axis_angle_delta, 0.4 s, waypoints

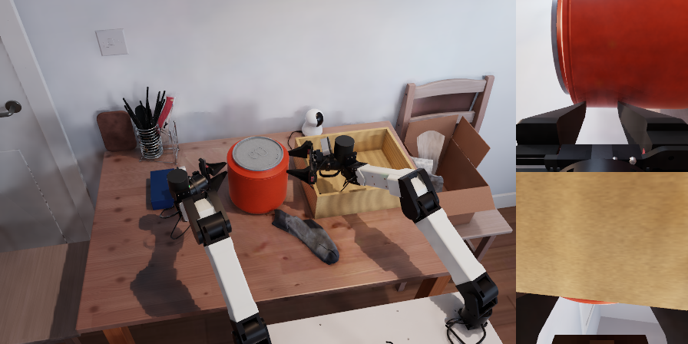R 558 84 144, 18 98 -2, -98 18 2, 88. L 576 300 134, 55 -84 -1, -2 -1 -100, 39. Camera -455 370 1113, 71 -13 -69, -18 -98 0

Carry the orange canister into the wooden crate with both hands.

right position: -0.5 0.7 0.1; rotation: 0.13 -0.16 0.98 1.0
left position: -0.1 -0.6 0.3; rotation: -0.18 -0.18 -0.97 0.9; gripper: 3.7
